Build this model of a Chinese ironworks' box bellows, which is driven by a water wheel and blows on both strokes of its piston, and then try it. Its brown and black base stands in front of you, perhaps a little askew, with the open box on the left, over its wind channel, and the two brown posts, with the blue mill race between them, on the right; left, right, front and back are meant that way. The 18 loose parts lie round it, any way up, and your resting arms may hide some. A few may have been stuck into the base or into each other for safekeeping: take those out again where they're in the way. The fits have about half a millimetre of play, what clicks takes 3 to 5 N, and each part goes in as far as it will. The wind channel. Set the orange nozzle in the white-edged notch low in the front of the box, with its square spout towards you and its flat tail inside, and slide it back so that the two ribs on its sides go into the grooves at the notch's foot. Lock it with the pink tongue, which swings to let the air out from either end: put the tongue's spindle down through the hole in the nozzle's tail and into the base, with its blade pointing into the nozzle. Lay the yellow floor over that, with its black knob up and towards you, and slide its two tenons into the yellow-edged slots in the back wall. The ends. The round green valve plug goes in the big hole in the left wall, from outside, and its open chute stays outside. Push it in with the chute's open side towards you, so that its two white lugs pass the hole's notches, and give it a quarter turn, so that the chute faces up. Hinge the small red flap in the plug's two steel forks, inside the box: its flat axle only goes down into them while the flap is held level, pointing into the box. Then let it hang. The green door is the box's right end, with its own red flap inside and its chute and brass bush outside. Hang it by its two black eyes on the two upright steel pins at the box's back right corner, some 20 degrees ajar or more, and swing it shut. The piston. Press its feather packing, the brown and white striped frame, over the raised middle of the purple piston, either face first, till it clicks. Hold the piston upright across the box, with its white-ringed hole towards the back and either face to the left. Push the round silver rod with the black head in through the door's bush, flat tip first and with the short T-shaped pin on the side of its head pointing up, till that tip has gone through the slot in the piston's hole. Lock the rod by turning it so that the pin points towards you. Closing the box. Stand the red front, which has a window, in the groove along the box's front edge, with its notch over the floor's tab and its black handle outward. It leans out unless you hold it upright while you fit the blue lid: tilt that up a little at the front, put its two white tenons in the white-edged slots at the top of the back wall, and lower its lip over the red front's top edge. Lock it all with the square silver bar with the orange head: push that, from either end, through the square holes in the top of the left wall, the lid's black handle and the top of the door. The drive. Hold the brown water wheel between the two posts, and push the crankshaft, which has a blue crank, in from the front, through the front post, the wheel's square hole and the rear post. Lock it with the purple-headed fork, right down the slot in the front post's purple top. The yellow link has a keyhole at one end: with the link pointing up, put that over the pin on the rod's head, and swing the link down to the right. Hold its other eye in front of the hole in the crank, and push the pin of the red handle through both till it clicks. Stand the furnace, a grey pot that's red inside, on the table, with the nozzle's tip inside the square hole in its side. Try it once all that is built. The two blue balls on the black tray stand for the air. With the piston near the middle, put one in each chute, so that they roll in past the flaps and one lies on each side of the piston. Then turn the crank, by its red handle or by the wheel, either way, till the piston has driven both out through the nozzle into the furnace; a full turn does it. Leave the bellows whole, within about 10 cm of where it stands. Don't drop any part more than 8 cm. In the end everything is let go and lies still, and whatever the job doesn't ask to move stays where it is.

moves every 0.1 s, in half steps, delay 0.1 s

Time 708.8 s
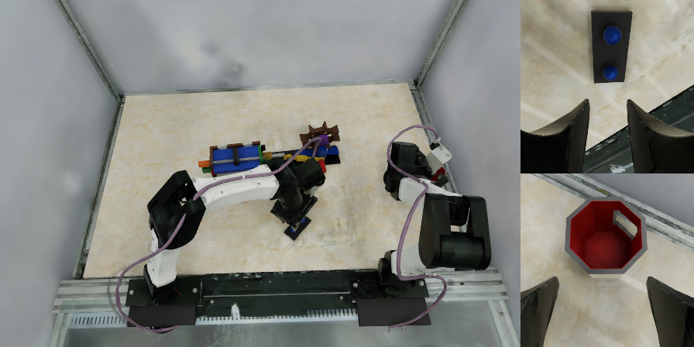C559 R613725375577549541547500412089 L512726341524597507575487435036

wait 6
R510506506 L502510499
R522512509 L504522498
R532520515 L508532498502502499500
R536520523 L513538498
R530516530504492500500 L515540499
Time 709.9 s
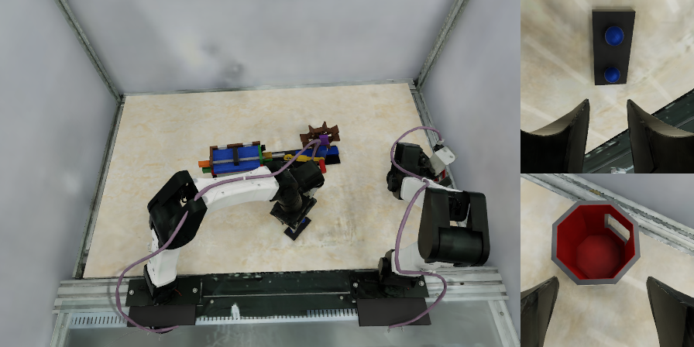C559 R617728374578550537544499410089 L512729341524597507575487435036

R525510532506492499500 L515536499
R520504532506492499500 L513530500
R514498529506492499500 L513518500
R512496530508492498500 L513516500
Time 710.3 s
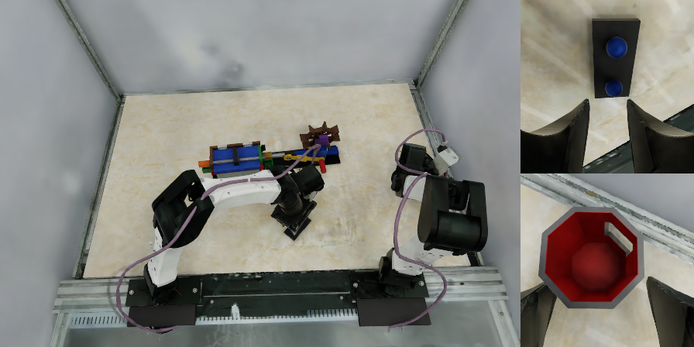C559 R621732376577551537544498410089 L513733341524597507575486435036

R513492531508492498500 L512516501
R512492530508494498500 L509518500
R513492527506494499500 L508518498
R512490530508494498500 L507518496
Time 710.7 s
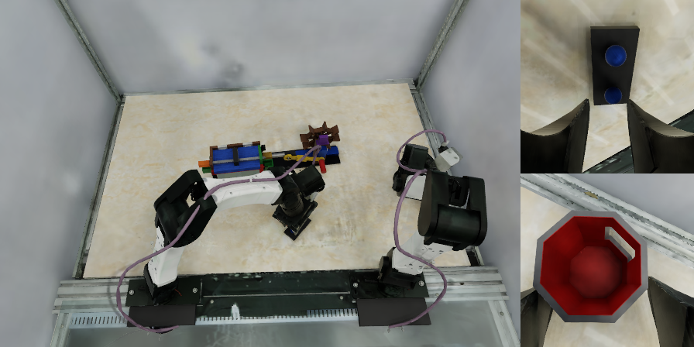C559 R622733376577551537545498411089 L514735341525597508575486435036

R512488530508494498500 L507516496
R510486531508494498500 L505514497
R510484531510494497500 L505512497
R509480531510494497500 L505510497
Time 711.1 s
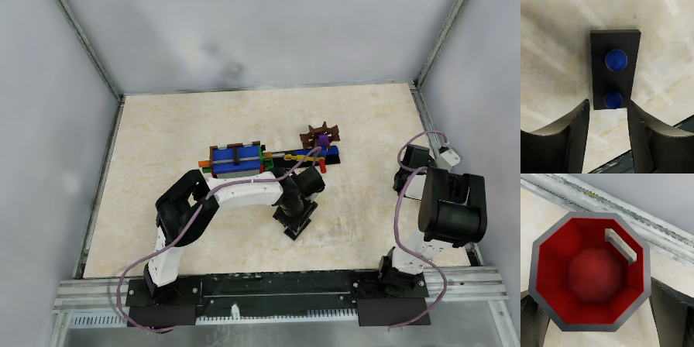C559 R623735377577552537545498411089 L514736341525597508575486435036

R508480530510494497500 L505510497
R505480529510494497500 L505508496
R505480529510494497500 L505508496
R504480527508496498500 L505506496
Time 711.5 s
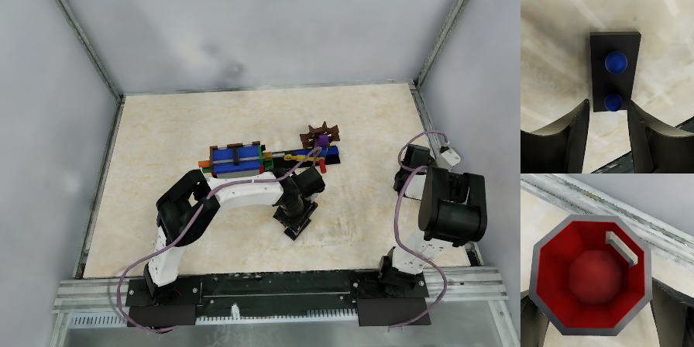C559 R623734377577551538546498411089 L514737342525597508575486435036

R505482524508496498500 L505504496
R504486518506498499500 L503500496
R502496508
hold
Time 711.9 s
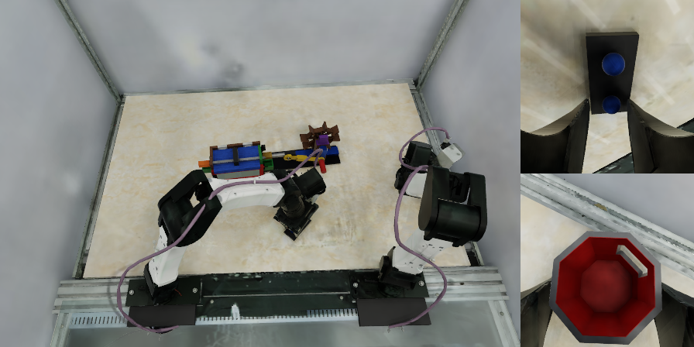C559 R624732380577549541547501412089 L514737341524597507574486434036

hold
hold
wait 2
R503498496 L504498498500500500494
R505496493 L505498497500500500494
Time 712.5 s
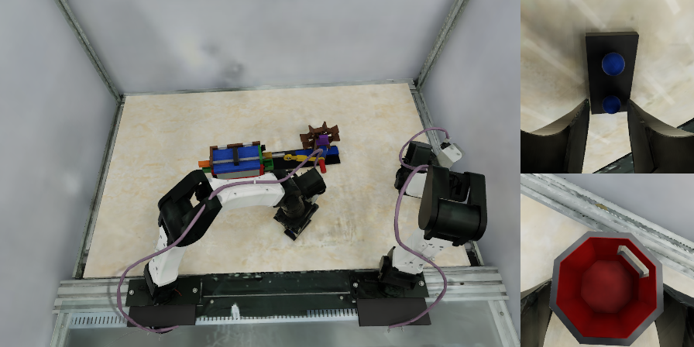C559 R624732381577549541547501412089 L514737341524597507574486434035

R505496493 L505498497500500500491
R502496495 L504498498500500500495
R498496496
R498496496 L504498500
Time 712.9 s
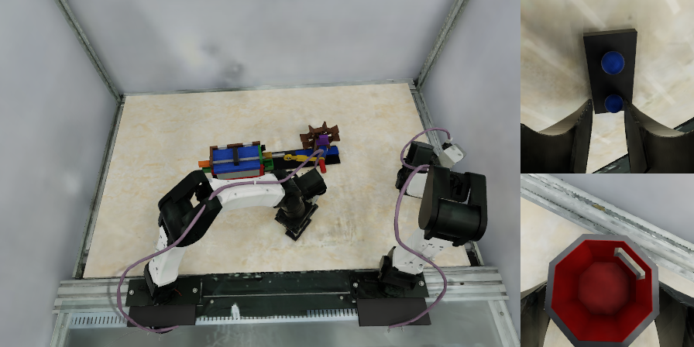C559 R625732380577549541546501411089 L515737340524597507574486434030

R498496496
R498496496499498498495 L503500501500500500505
R498496496499498498495 L503500501
R498496496500500500492 L503502501500500500490
R498498496500500500495
R498498496
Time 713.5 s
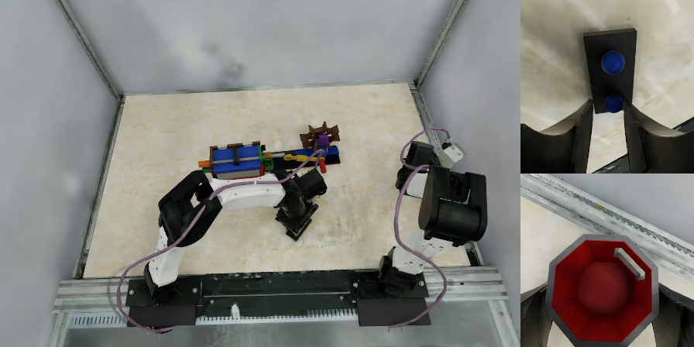C559 R625732380577549541547501412081 L515737340524597507574486434021

R498502496
R498504496
R497504495
R497504495498500501493
R498504496498500501493
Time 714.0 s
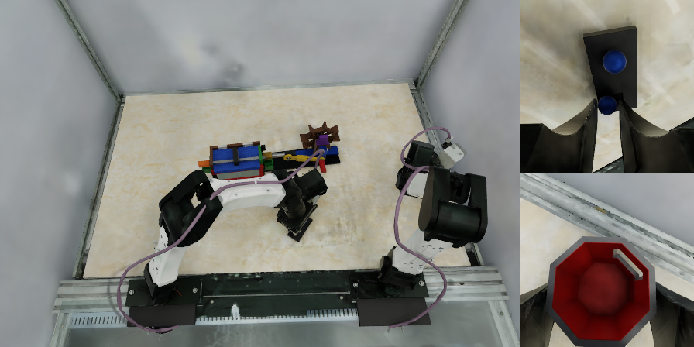C559 R625731380577549541547501412078 L515737340524597507574486434020

R498506496498500501495
R498506496
R498506496
R498506496
R498504496498500501460 L500500500500500500492
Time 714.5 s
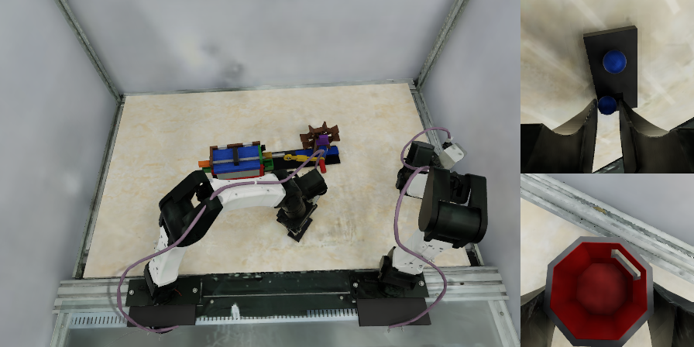C559 R625731380577549541547501412077 L515737340524597507574486434020

R498504496 L500500500500500500492
R498504496 L500500500500500500494
R498504496 L498500501500500500495
R499504498 L500500500500500500495
R499504498 L498500501500500500495
R499504498 L500500500500500500483
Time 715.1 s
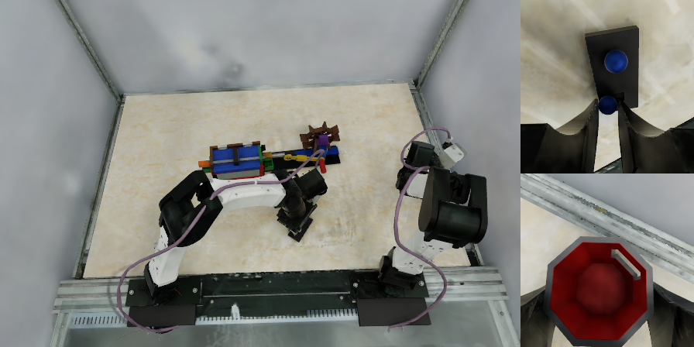C559 R625731380577549541547501412077 L515737340524597507574486434018

R499504498
R501504497
R501504497
R499504498
R499504498
R499504498
R499504498
R499504498
R499504498
R499504498
R499504498
R499504498
R499504498
R499504498
R499504498
R499504498
hold
R499498498 L500494500
R499492498 L498488501
R490468494 L496462500
R482446491 L492436502
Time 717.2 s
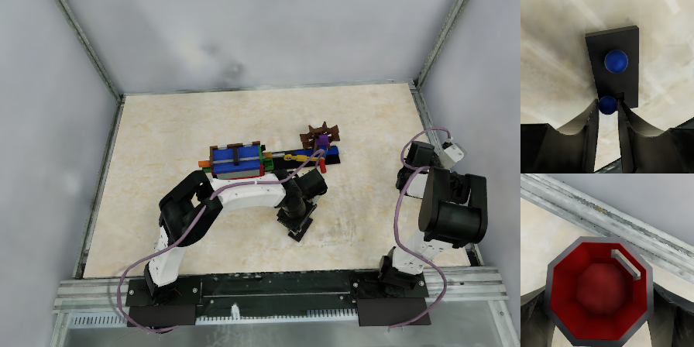C559 R625731380577549541547501412077 L515737340524597507574486434018

R441420480502480499490 L475388508499498498490
R404398480507458496490 L457348512497496495490
R368396485514436497490 L426322518491486487490
R349412483513424498490 L400310529487478478490
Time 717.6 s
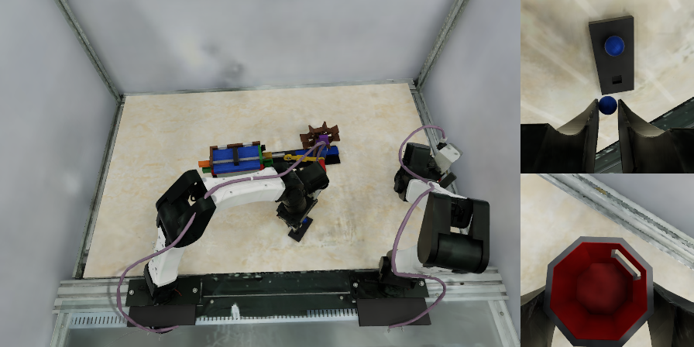C559 R612722373568552551560499420076 L513724342524597507576486436018

R340444483508418498490 L374330535480472472490
R332466480504416498490 L362356532473470471490
R330474481504416498490 L357386530468470467490
R329472483505418497490 L353404527465472464490
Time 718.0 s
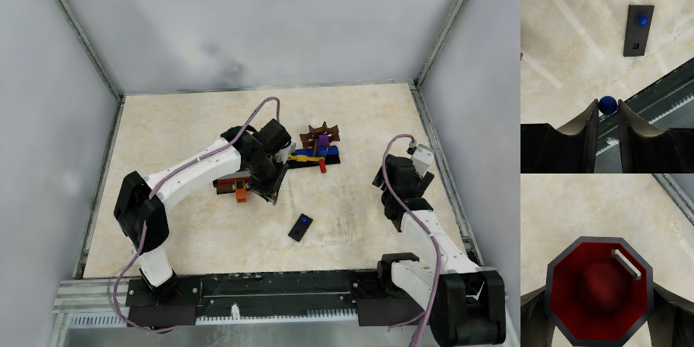C559 R585717368539553575589500454076 L494702354537593506584470456018

R330470485509422500490 L353422527465472459490
R330470485510426502490 L354436525465474455490
R331470487511428504490 L359448527466474452490
R328466490514430506490 L366454530468476449490
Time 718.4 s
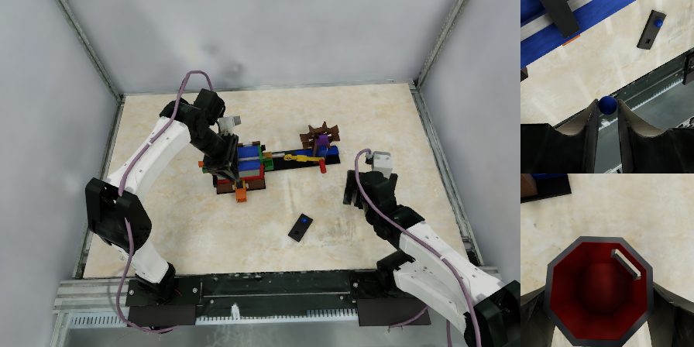C559 R558718362504555583600498497077 L468694365550586503585451484018

R327462496515432508490 L376466538470476448490
R317452503518432514490 L384482550471474445490
R306440508521432521490 L402500550471474445490
R292424513523432529490 L418508551474474446490
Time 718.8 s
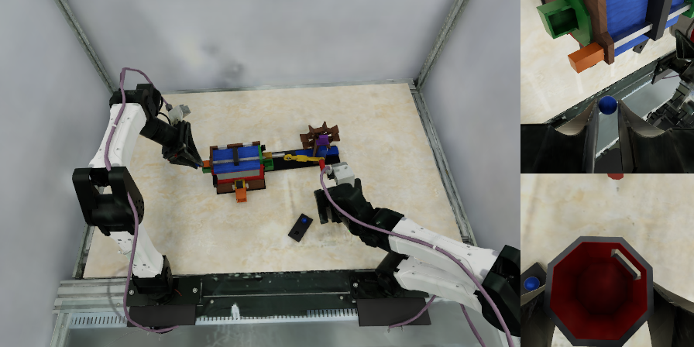C559 R537725355479563574594492533077 L444696377565576504575435510018

R280414514526432534490 L457510539483482455490
R274414512525432537490 L486508531491488464490
R273426504522434536490 L514498515499494471490
R275430499520436537490 L528490511505498478490
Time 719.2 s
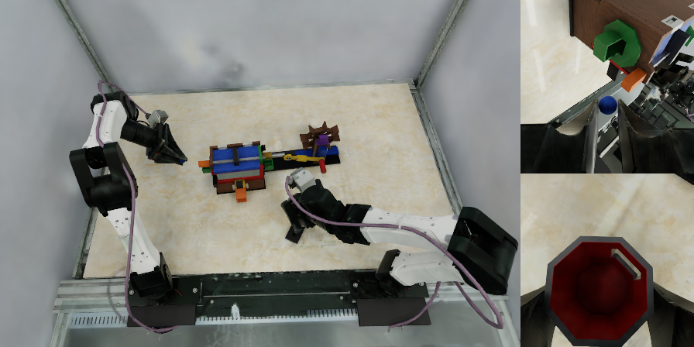C559 R512727352455564561578495563077 L436703384574567503564427524018

R293432501521452539490 L529488508507498483490
R313432505521466539490 L527492505504498485490
R342436510521480539490 L529494499499498485490
R362442514518490538490 L525490497499498485490
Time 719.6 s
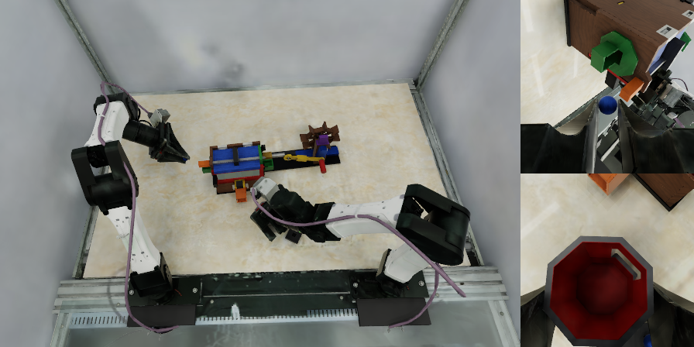C559 R490731348442564550563497577077 L438704386575566506563425521018

R387444520518496536490 L522490496497498486490
R409450522516500532490 L522488494497498486490
R431454523514502529490 L521486492497498486490
R442458522513502527490 L520486490496498487490
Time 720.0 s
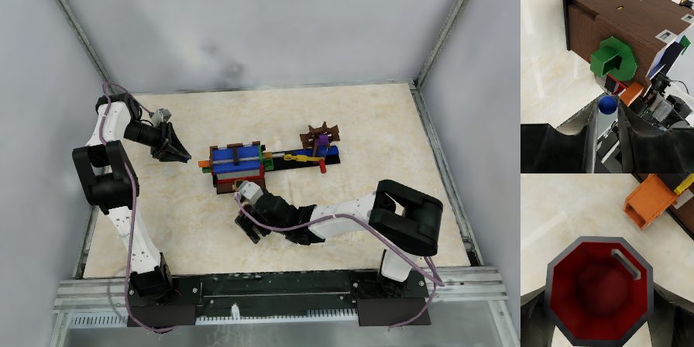C559 R481731348436559550561499579076 L438705387575565507563425521018

R450460520511504523490 L519486489496498487490
R452462517511502522490 L519484489496500487490
R456462515510502520490 L517484489497500488490
R461464515509502518490 L512484492499500489490
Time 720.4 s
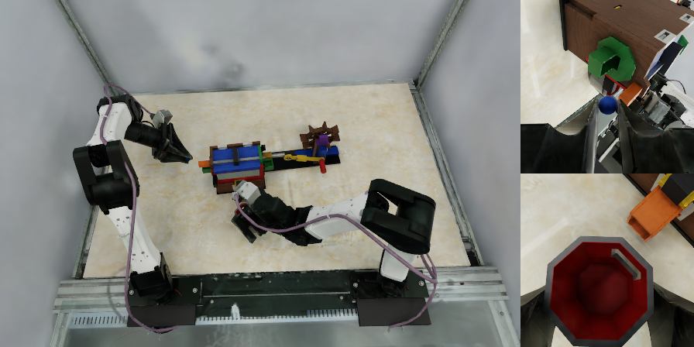C559 R478731349435556551561499579076 L440705386577563506561423522018

R464464513508502516490 L507488492498500492490
R466464512508502516490 L503492492
R466464512508502516490 L500492496
R466464512508502516490 L498496496
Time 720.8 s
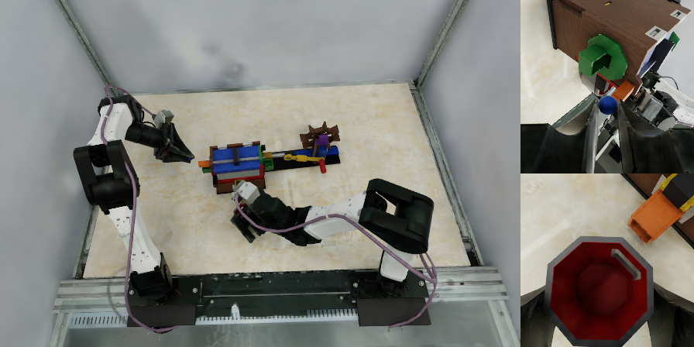C559 R478731349435556551561499579076 L441704386580560506557421524018

R469464513508502516490 L496498497
R475464512507502514490
R478464511505502515490
R481466511504502513490
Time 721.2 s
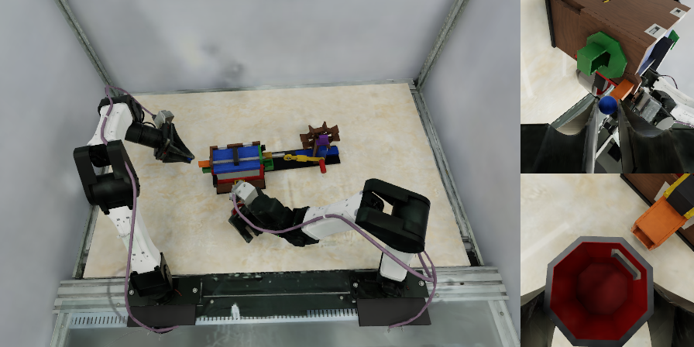C559 R476730349434554552561499579076 L441703385580560505557421523018

R486472507503502512490
R491480504504502507490
R497488504
R500492500
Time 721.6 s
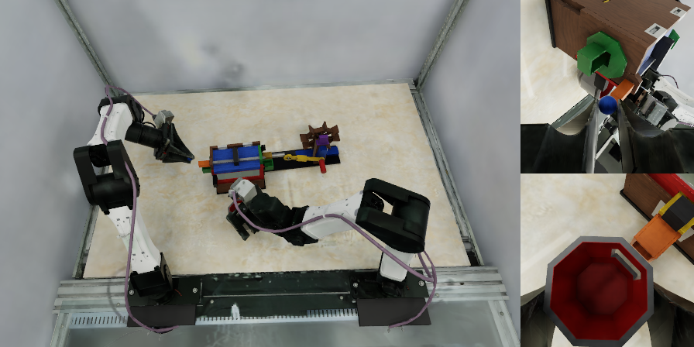C559 R474728350432550553562501578076 L441703385580560505557421523018

R500494500
R502496499
R502496499
R502496499
R502496499
R502496499
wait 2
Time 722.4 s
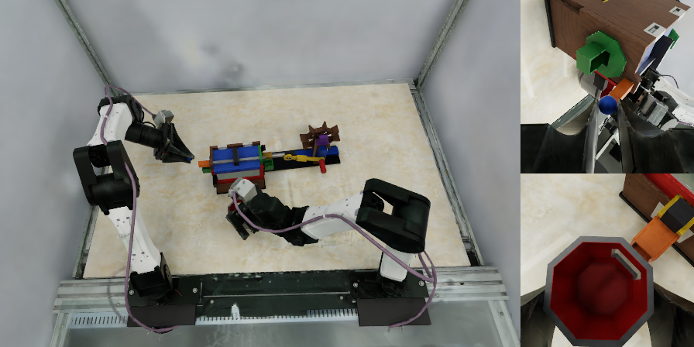C559 R474727351432549554562501578076 L441703385580560505557421523018

hold
R502504499
R502504499
R502504499
R502510504
R502516508
R502520513
R501526515
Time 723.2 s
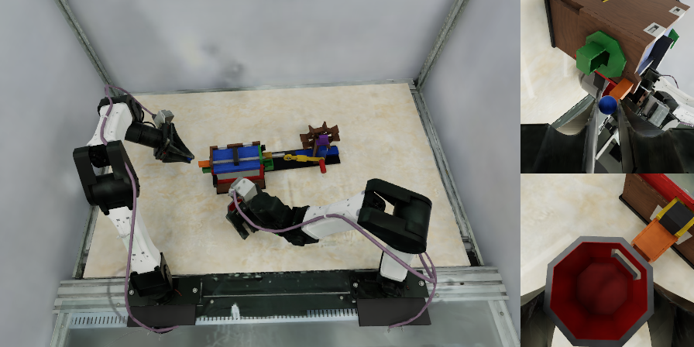C559 R473726351431549554562501578076 L441703385580560505557421523018

R500528513
R501534515497498495490
R503538514496498493490
R502536513497496495490
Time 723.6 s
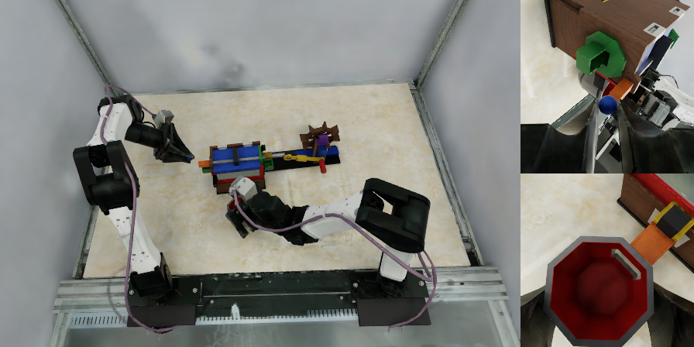C559 R473727352432548555563501578076 L441703385580560505557421523018

R498532510497496495490
R497526508
R497524508
R497524508
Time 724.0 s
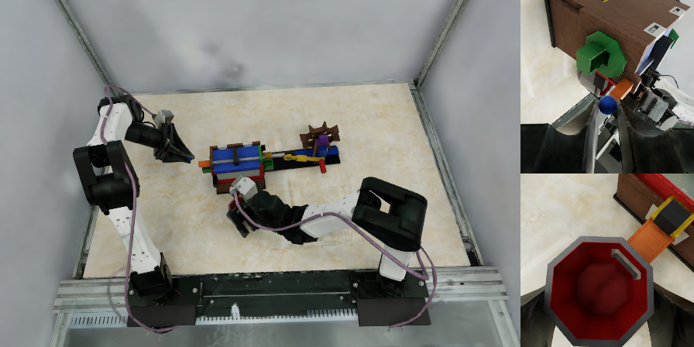C559 R474728353432549555563501577076 L441703385580560505558421523018

R497524508
R497522508
R497522508
R496518506
R495508504
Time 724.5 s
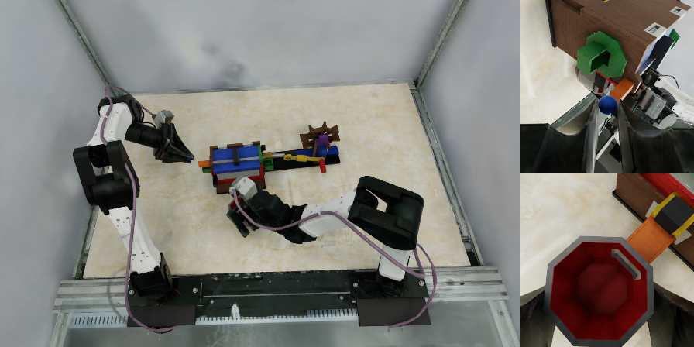C559 R474731354433551554563501578076 L441703385580560505558421523017

R496498500
hold
hold
hold
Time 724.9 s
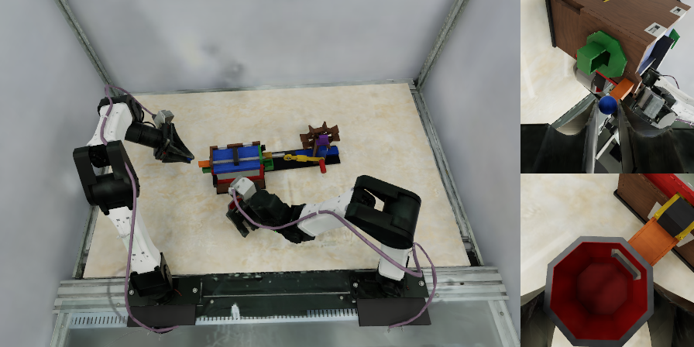C559 R473731354432550553562501579076 L441703385580560505558421523017

R503500505
R503502510
R503502514
R501502515
R499502512
R498502510
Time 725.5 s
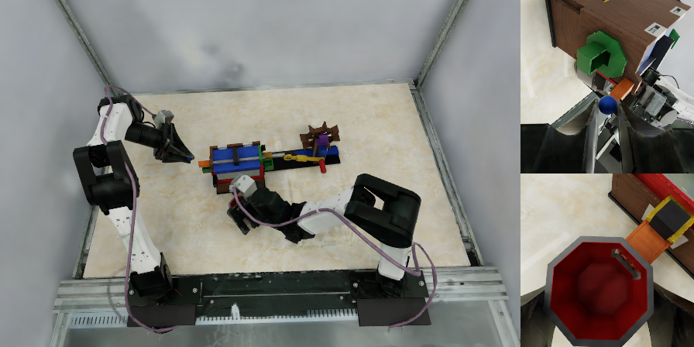C559 R474731356432550553562501578076 L441703385580560505558421523017

R499500507
R499500507
R498500505
R497502504
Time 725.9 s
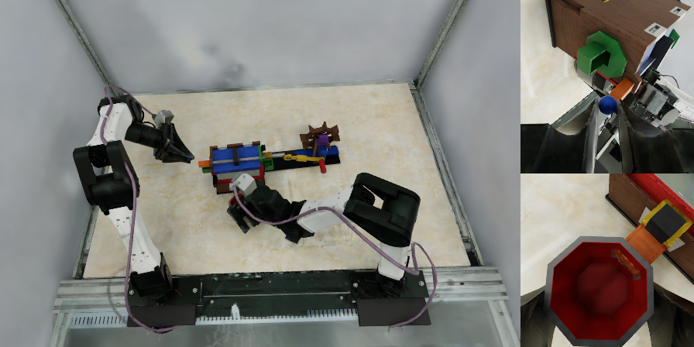C559 R474731357432550553562501579076 L441703385580560505558421522017

hold
R499502503
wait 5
R501500506
R499500512
R500500513
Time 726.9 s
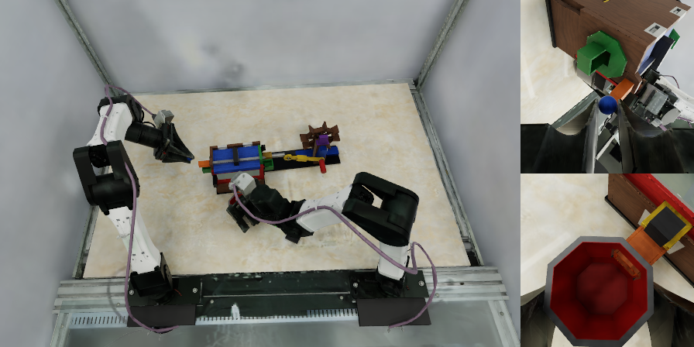C559 R473732358432550553562501578076 L441703385580560505558421522017

R499500512
R500502509
R499502507
R501502506
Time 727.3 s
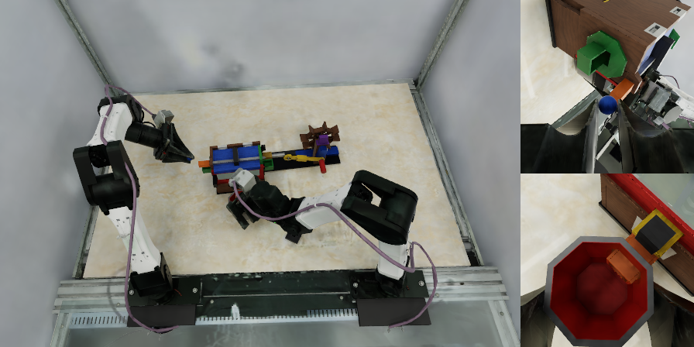C559 R473731360432550554562501578076 L441703385580560505558421522017

hold
R501502502
R500502500500500500505
hold
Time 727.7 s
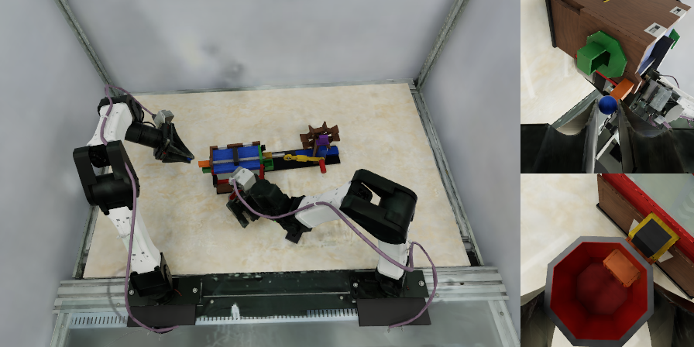C559 R473731361432550553562501578076 L441703385580560505558421522017

R500502500500500500515
R502502499500500500515
R502502499500500500512
R504506498
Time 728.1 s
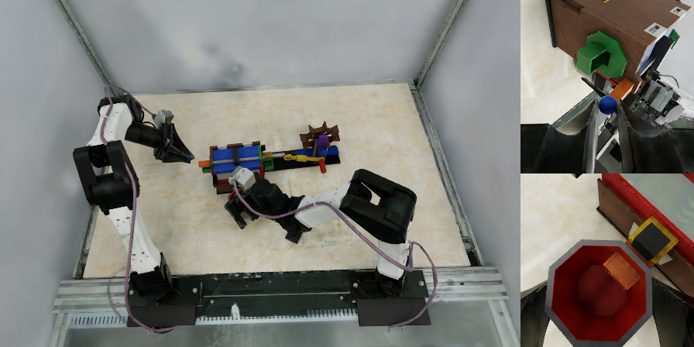C559 R472731361431549554562501578090 L441703385580560505558421522017

R505508497
R505508497
R505508497
R505508497
R505508497
R505508497
R505508496
R505508496
R505508496
R505508496
R505506496
R503506496
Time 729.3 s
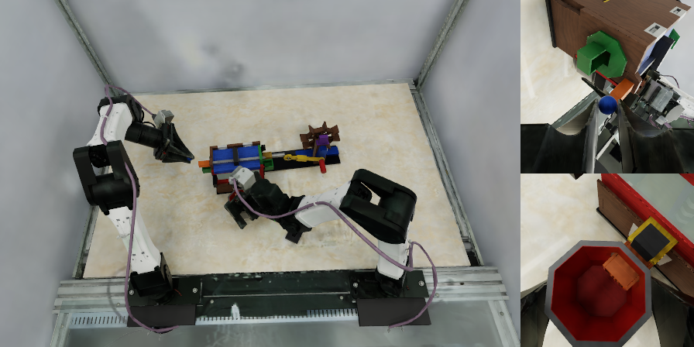C559 R473731361431549554562501578090 L441703385580560505558421522017

R504504498
R502502499
R502502499
hold
